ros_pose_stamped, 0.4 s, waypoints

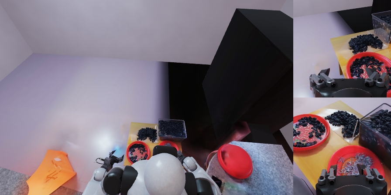R 339 -142 161, 49 39 -78, 72 -68 12, 52. L 293 316 200, 77 -25 -59, -31 -95 0, 90. Camera -119 64 1483, 65 4 -76, 8 -100 2
right_pose: {position: {x: 0.3386, y: -0.1423, z: 0.1610}, orientation: {x: -0.857, y: -0.392, z: -0.324, w: 0.081}}
right_gripper: {position: 0.0517}
left_pose: {position: {x: 0.2928, y: 0.3156, z: 0.1999}, orientation: {x: 0.881, y: -0.137, z: 0.446, w: 0.071}}
left_gripper: {position: 0.0898}

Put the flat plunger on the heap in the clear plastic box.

right_pose: {position: {x: 0.3575, y: -0.0808, z: 0.1543}, orientation: {x: -0.832, y: -0.467, z: -0.286, w: 0.086}}
right_gripper: {position: 0.0414}
